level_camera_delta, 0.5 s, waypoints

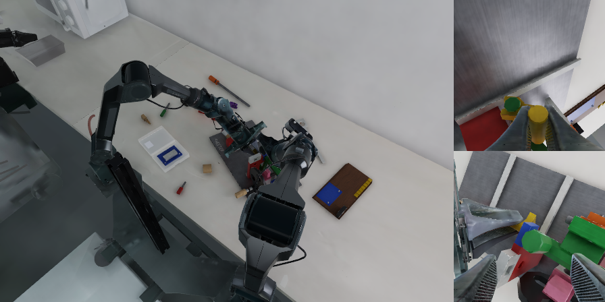R 139 751 521, -14 85 51, 76 42 -50, 59. L 100 837 595, 60 77 -23, 78 -48 41, 12. Camera 907, 0 81 58, 100 0 0

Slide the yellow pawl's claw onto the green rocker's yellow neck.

R500500500500500499501 L507502505484501527488
